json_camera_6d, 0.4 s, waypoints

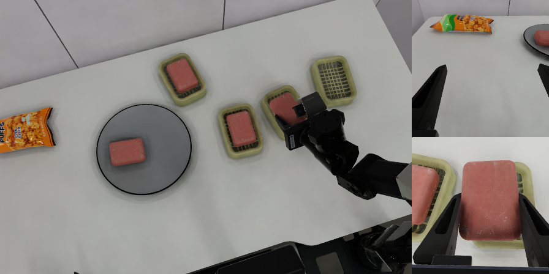R 191 -53 886, -38 -55 75, 89 -43 14, 55. L -290 283 737, -30 -89 33, 95 -29 7, 96. Camera 905, 0 -32 -95
{"right": {"position": [0.191, -0.053, 0.886], "rotation": [-0.241, -0.722, -0.649, 0.894, -0.426, 0.141], "gripper": 0.055}, "left": {"position": [-0.290, 0.283, 0.737], "rotation": [-0.034, -0.337, -0.941, 0.953, -0.293, 0.071], "gripper": 0.096}}

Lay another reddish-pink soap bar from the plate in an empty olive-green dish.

{"right": {"position": [0.200, -0.066, 0.900], "rotation": [-0.226, -0.725, -0.651, 0.904, -0.404, 0.137], "gripper": 0.039}, "left": {"position": [-0.290, 0.283, 0.737], "rotation": [-0.034, -0.337, -0.941, 0.953, -0.293, 0.071], "gripper": 0.096}}
